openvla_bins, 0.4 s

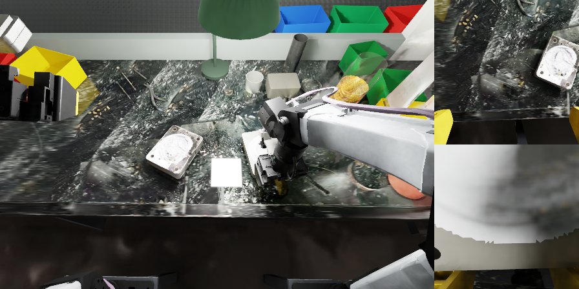R 158 92 558, 3 56 83, 98 -17 8, 57. L -279 -63 318, 1 2 100, 100 4 -2, 94. Camera 559, -1 -50 -87

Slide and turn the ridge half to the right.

135 105 142 127 102 84 151 128 128 128 128 128 128 255
